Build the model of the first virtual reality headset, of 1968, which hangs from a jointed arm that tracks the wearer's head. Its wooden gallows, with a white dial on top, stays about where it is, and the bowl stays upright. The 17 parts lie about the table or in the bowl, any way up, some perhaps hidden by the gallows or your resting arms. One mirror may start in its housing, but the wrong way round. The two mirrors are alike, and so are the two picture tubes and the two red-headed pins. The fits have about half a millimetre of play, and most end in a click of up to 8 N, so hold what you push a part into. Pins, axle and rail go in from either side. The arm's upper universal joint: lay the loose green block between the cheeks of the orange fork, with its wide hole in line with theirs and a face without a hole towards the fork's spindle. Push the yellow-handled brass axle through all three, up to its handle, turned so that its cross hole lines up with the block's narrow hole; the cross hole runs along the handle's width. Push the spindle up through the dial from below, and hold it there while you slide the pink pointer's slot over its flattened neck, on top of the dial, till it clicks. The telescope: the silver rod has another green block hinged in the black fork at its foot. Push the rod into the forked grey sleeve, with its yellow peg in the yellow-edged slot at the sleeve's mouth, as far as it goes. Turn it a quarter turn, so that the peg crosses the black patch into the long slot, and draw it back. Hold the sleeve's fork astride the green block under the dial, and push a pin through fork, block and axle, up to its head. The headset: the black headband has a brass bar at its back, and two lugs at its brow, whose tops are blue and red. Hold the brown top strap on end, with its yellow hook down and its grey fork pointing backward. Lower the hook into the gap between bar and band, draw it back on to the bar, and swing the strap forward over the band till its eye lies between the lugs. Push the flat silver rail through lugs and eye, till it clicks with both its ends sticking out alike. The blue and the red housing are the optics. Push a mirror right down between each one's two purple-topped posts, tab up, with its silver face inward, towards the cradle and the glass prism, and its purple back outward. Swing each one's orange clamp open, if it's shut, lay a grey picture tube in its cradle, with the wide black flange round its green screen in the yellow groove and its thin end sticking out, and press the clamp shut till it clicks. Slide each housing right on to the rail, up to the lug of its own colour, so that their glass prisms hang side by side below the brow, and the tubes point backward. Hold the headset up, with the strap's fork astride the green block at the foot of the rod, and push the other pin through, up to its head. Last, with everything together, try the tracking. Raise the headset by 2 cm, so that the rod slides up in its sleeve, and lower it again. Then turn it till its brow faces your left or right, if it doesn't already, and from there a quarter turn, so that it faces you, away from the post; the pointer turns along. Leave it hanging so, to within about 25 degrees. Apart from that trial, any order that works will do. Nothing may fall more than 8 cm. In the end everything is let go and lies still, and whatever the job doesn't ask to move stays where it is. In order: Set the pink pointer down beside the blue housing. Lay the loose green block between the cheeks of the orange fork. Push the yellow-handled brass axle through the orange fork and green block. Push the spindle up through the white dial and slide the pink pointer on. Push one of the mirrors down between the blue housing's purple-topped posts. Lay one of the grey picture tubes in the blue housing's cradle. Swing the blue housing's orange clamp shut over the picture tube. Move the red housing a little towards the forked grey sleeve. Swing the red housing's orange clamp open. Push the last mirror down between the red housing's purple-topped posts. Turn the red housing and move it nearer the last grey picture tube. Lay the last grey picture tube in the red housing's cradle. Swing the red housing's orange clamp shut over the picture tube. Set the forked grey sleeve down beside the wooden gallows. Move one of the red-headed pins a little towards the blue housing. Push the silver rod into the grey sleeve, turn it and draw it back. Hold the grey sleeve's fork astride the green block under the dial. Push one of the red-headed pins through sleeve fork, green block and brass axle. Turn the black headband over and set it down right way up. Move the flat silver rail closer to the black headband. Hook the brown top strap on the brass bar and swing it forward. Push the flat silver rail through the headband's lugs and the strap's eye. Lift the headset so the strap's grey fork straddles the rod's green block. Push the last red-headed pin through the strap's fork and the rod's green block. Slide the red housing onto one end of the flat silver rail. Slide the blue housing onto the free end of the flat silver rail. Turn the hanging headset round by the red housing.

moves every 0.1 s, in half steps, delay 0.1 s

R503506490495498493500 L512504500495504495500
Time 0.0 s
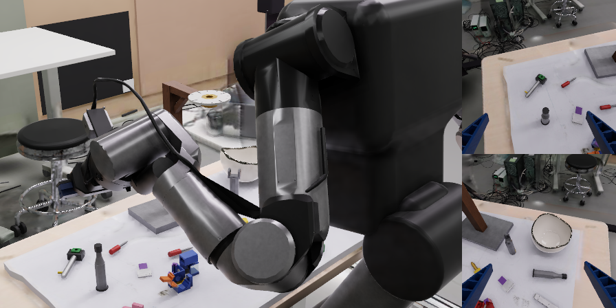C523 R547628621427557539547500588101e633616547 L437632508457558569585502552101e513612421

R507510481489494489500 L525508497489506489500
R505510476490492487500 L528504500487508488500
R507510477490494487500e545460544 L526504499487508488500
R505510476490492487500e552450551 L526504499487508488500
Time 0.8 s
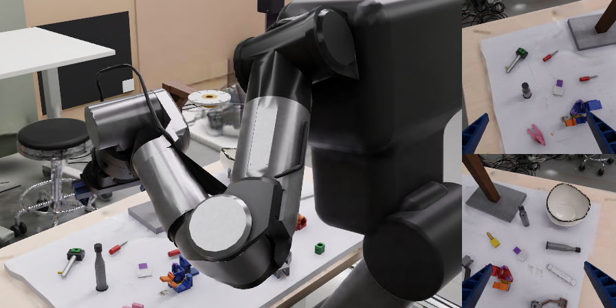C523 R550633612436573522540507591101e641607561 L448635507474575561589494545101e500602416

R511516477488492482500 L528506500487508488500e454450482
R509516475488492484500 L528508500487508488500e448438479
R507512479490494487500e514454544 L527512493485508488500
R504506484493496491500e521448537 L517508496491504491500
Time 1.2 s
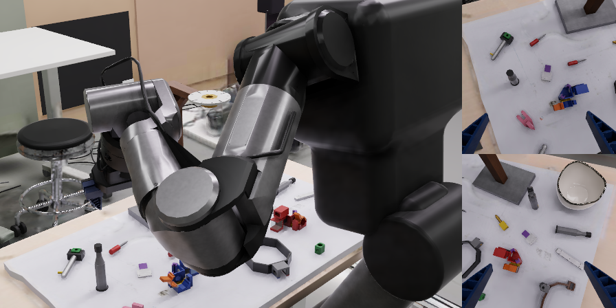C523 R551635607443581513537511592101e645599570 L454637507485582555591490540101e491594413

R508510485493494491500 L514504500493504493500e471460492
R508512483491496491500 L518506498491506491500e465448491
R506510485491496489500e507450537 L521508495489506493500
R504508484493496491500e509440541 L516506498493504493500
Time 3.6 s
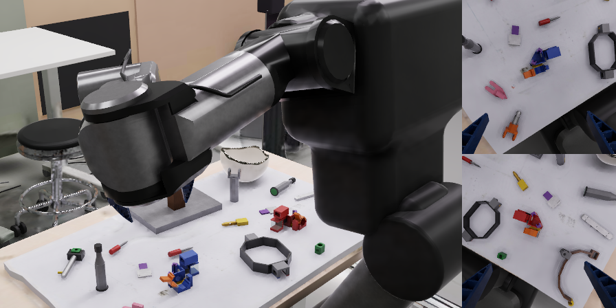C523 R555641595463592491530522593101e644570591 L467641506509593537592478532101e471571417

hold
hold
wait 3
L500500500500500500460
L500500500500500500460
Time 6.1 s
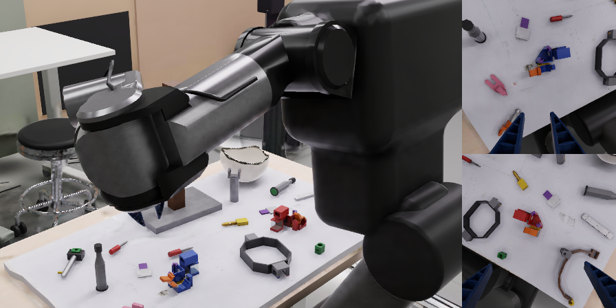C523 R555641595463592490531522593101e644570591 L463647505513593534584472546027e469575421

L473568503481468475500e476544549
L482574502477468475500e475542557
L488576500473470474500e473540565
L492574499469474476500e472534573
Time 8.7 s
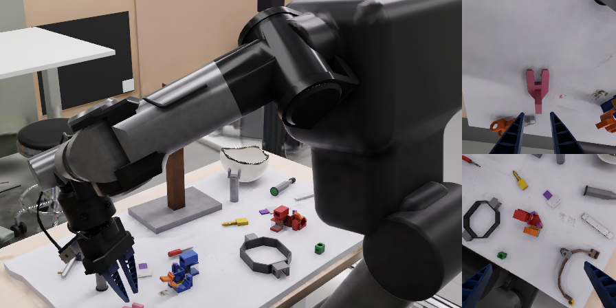C523 R555641595463592490531522593101e644570591 L455685499535593486538500592027e457589460

L503512494
L504510497
L506510497
L506512497
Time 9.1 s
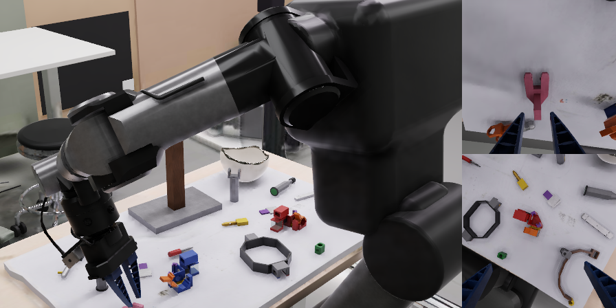C523 R555641595463592490531522593101e644570591 L455687498534593485538501592027e456588461

L506512497e495492511
L506512497e495488511
L501508494
L502508496
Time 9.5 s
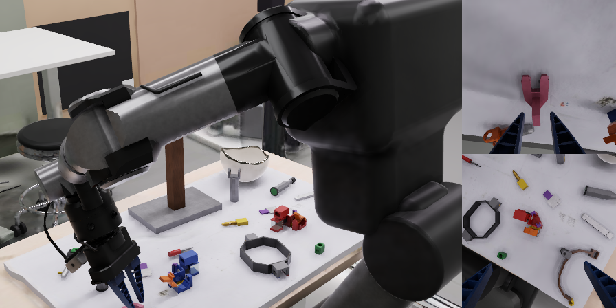C523 R555641595463592490531522593101e644570591 L456689498534593485538501592027e456587462

L504508499
L506510497
L507512495
L505512495e499496510
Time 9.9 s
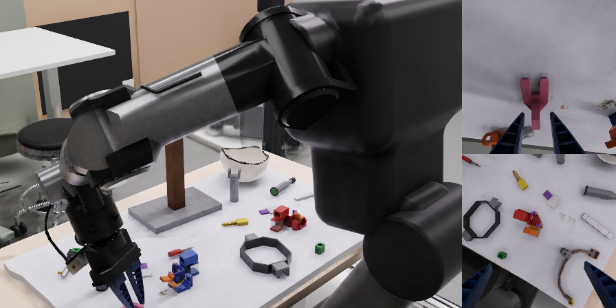C523 R555641595463592490531522593101e644570591 L456690498534593485538501592027e456588462

L504512497e496496512
L501508496
L500504498500500498474
L502502500500500498474
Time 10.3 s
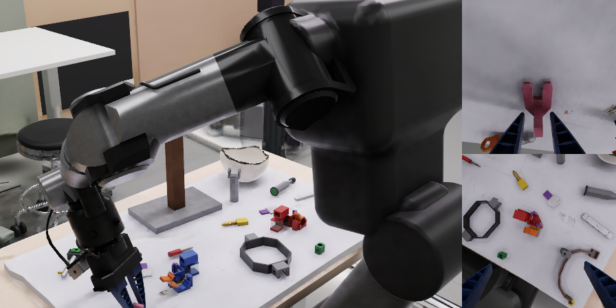C523 R555641595463592490531522593101e644570591 L457692497534593485539501592013e456587463

L502500500500500500487
L504500501500500500494
L502500500500500500494
L500500498500500500494
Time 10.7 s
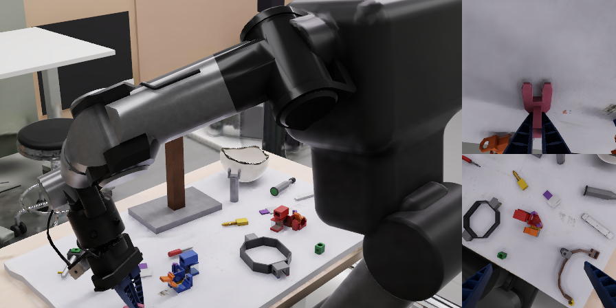C523 R555641595463592490531522593101e644570591 L457692497535593485539500592008e456587463

hold
hold
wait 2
L498472504502500498494
L495442507504498497494
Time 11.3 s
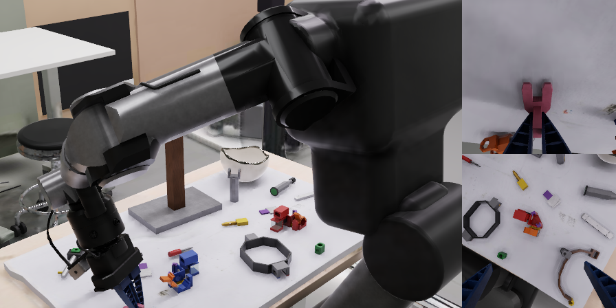C523 R555641595463592490531522593101e644570591 L457690497535592485539500592008e456586461

L503446521519496492494
L521466527532496488494
L528482518530494486494
L525486513528492487494
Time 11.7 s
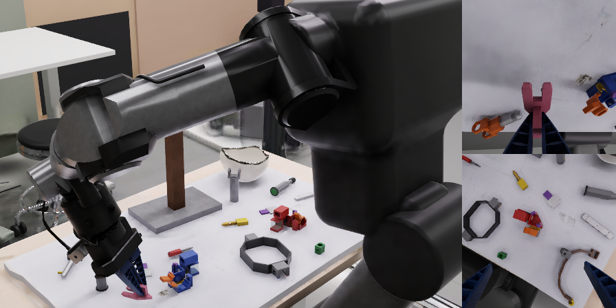C523 R555641595463592490531522593101e644570591 L460682501542591502536481591008e455582454

L519490512521494491494
L521486513524492489494
L525480521532490486494
L524478517532486486494
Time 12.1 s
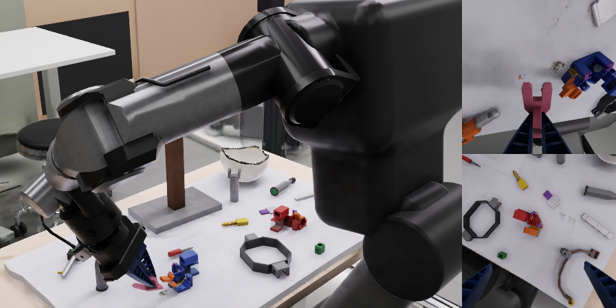C523 R555641595463592490531522593101e644570591 L465679505549584523529460587007e457582446

L524478519532484488494
L520476521532482488494
L520474519530482488494
L516472518530480488494
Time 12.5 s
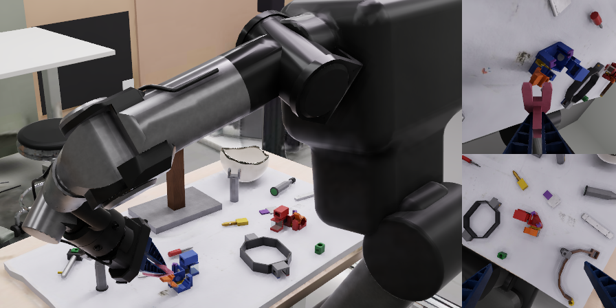C523 R555641595463592490531522593101e644570591 L469674510552572547515439578007e462583436

L514472518530476490494
L512474518526472489494
L512472516524472489494
L506474517523470491494
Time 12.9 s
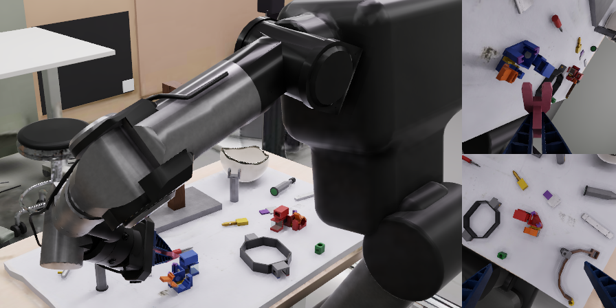C523 R555641595463592490531522593101e644570591 L471668514545557569497424565007e468585428

L506476517521470491494
L504478515515468490494
L502480516513464490494
L500486514509464491494
